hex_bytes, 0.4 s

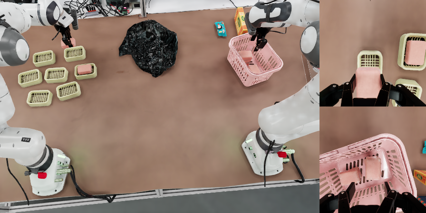R 493 942 837, 0 100 0, -7 0 100, 68. L -550 999 928, 0 100 0, 20 0 -98, 54. Camera 1116, -2 90 45, 100 2 0

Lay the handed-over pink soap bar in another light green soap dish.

80980BA0F80E8047C641380680A995800800800D99
